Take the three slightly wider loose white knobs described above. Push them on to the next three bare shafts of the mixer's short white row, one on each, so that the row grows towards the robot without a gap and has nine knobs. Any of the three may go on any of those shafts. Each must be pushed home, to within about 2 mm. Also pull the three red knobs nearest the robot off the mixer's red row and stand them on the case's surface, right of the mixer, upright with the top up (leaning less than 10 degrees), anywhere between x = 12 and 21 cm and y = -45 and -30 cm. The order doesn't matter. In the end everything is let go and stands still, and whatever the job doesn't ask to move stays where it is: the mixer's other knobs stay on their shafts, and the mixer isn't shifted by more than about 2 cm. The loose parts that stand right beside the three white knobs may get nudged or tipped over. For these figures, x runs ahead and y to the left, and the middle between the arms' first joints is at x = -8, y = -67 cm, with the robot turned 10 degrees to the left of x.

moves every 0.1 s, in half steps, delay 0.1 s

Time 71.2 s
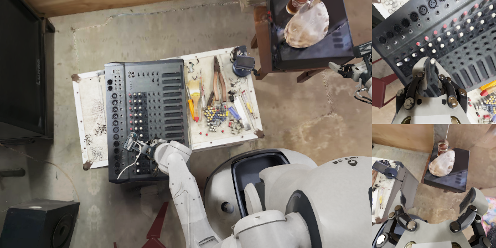C583 R637759348473557577594498535127e674756229 L458798268451584522541500591008e517737181

L487516488502490501493
L489514492500492500493e531518515
L492510494500494500493e534520518
L495510496502494497493
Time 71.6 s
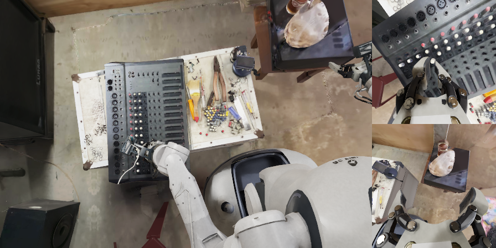C583 R637759348473557577594498535127e674756229 L456801266449584519536500593008e521739182

L494510495503494500493
L492510494502494501493
L494508495e524512515
L496502499e519510514
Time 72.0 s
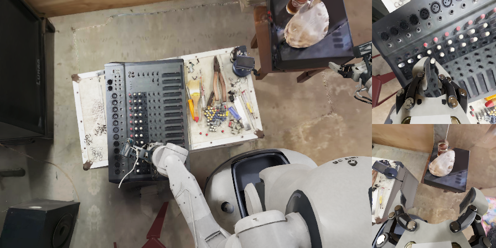C583 R637759348473557577594498535127e674756229 L455803264448584518533500594008e524741184

hold
hold
hold
L503504500488498499493
L507508498477498501493
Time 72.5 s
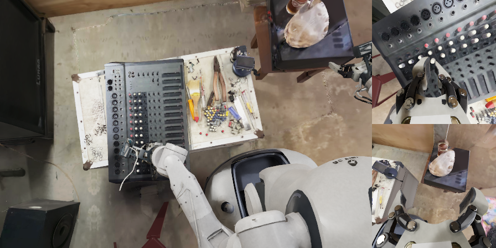C583 R637759348473557577594498535127e674756229 L455804263448585512532505595008e525742186

L505506506484502501493
L502506507e520512520
L500508500e534514518
L504510501
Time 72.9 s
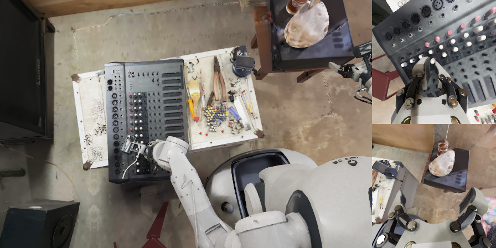C583 R637759348473557577594498535127e674756229 L456805264448585509533510594008e524742189

L499506502
L496504502
L496506502e518508513
L498508503e521508515
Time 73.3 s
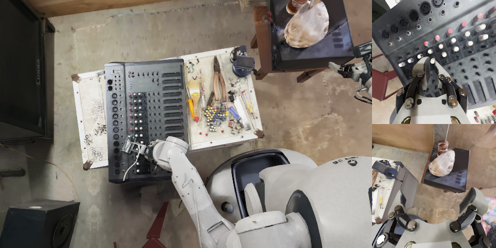C583 R637759348473557577594498535127e674756229 L455806264448585509533510594008e527744191

L500508503
hold
hold
hold
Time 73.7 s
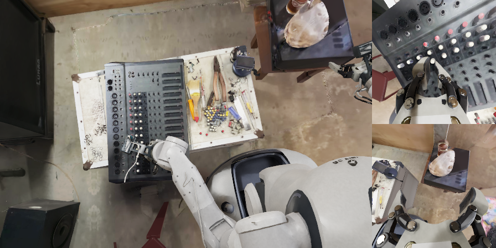C583 R637759348473557577594498535127e674756229 L455807264448585509533510594008e528744192

hold
L500506500
L500510500
L500512500
L500506500
Le508502506
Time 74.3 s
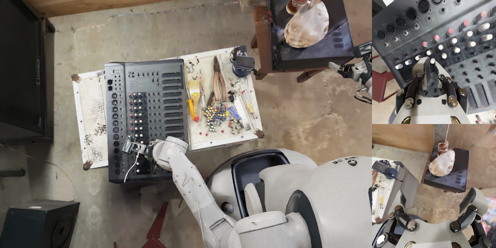C583 R637759348473557577594498535127e674756229 L455809264448585509533510594008e529745192

Le509502504
hold
hold
hold
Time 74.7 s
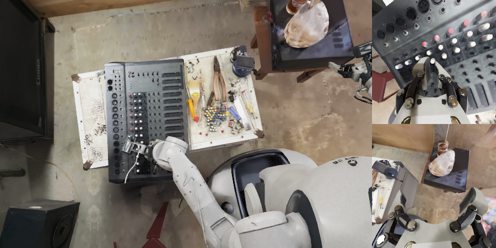C583 R637759348473557577594498535127e674756229 L455809264448585509533509594009e530745193

L500502500500500500514
L500502500500500500507
hold
hold
hold
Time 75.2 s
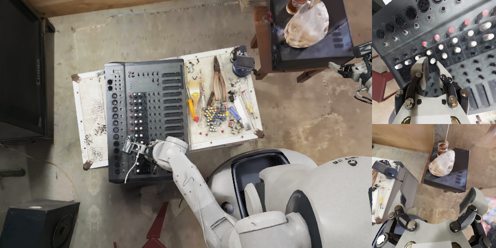C583 R637759348473557577594498535127e674756229 L455809264449585509533510594015e530745193

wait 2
L500486500
L500472500
L497456498
L498448496
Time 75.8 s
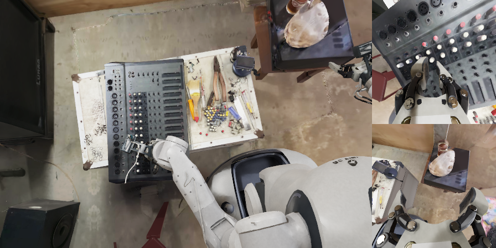C583 R637759348473557577594498535127e674756229 L455804265449585509533509594015e529744192

L497430498
L497420498e492498497
L496448499e500500500
L499482502
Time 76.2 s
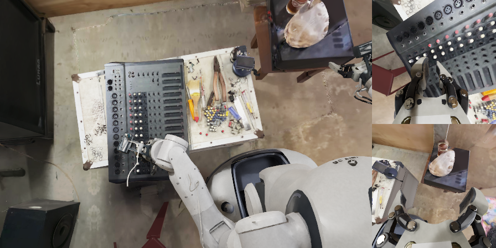C583 R637759348473557577594498535127e674756229 L455792264448585509533509594015e527744191

hold
hold
hold
hold
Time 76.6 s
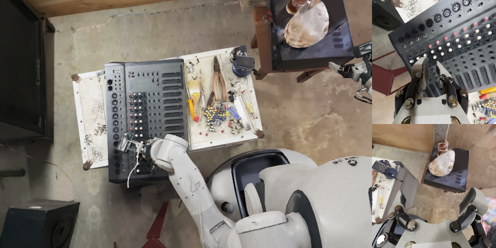C583 R637759348473557577594498535127e674756229 L455792264448585509533509594015e527744191

hold
hold
hold
hold
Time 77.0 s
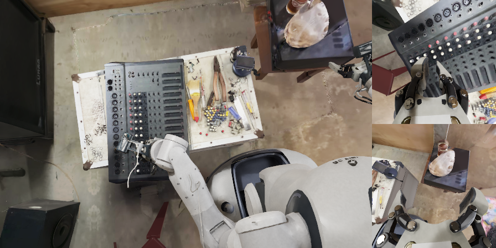C583 R637759348473557577594498535127e674756229 L455792264448585509533509594015e527744191

hold
hold
hold
hold
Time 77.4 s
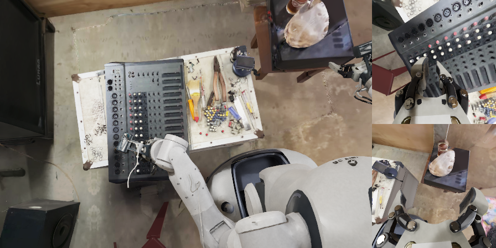C583 R637759348473557577594498535127e674756229 L455792264448585509533509594015e527744191

done
